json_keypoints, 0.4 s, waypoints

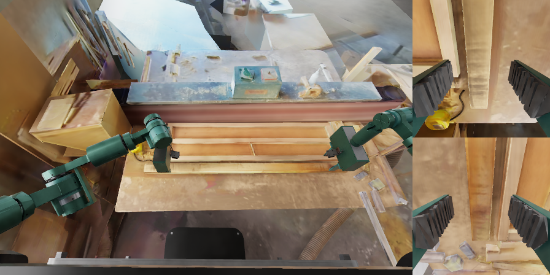R 430 -540 81, 1 0 -100, 100 1 1, 61. L 417 157 81, 0 0 -100, -100 -1 0, 61. Base. Camera 63 -1 852, 53 0 -85, 1 -100 1
{"right": {"points": [428.8, -539.9, 200.9, 389.6, -540.7, 80.5, 470.6, -539.5, 81.4]}, "left": {"points": [416.8, 157.6, 200.8, 376.0, 156.9, 80.8, 457.2, 157.9, 80.7]}, "base": [0.0, 0.0, 0.000]}

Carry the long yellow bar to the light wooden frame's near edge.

{"right": {"points": [404.1, -541.8, 251.9, 355.8, -542.8, 131.3, 455.4, -541.3, 132.5]}, "left": {"points": [393.0, 156.3, 253.0, 342.9, 155.0, 133.1, 442.9, 156.0, 133.0]}}
